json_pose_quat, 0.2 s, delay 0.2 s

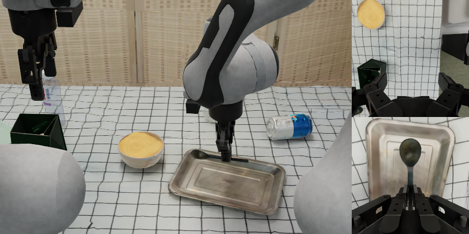R 429 -104 85, -1 -8 -100, 97 -23 0, 8. L 330 258 319, 1 1 -100, -100 0 -1, 85. Camera -391 10 703, 85 0 -53, 1 -100 0
{"right": {"position": [0.429, -0.104, 0.085], "rotation": [0.026, 0.784, 0.620, -0.028], "gripper": 0.008}, "left": {"position": [0.330, 0.258, 0.319], "rotation": [0.008, -0.709, 0.706, 0.000], "gripper": 0.085}}

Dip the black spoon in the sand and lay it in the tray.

{"right": {"position": [0.416, -0.128, 0.053], "rotation": [-0.001, 0.779, 0.627, -0.001], "gripper": 0.000}}
